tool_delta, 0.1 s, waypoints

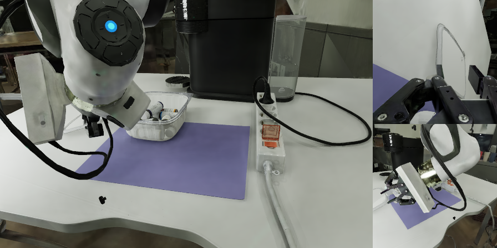R -230 219 510, -45 56 70, -18 -82 54, 40. Camera 301, -2 45 89, 100 5 0

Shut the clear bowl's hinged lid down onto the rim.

R499493537501500500549
